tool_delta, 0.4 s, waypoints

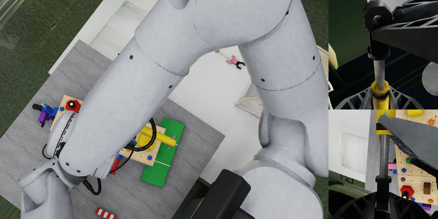R -125 807 186, -4 92 39, -42 34 -84, 11. L -64 832 156, 82 -28 50, 0 -87 -49, 16. Camera 1240, 0 97 23, 100 0 0

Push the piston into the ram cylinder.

R515499500499501500489 L500501499499500500484
